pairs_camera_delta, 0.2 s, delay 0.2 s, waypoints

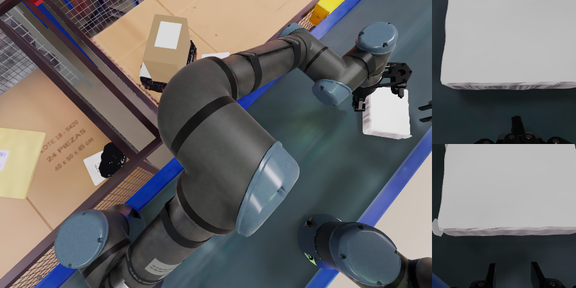R 687 -99 744, -38 19 91, 17 -95 27, 40. L 472 -135 760, 39 31 87, -17 95 -27, 0. Camera 1147, -2 -28 -96

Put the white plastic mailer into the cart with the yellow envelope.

R: position x=-10 y=+4 z=+16 rotation rx=-0.1 ry=+0.0 rz=+0.6 grip=-1 | L: position x=+12 y=+9 z=+16 rotation rx=-0.2 ry=-0.2 rz=+0.5 grip=-1
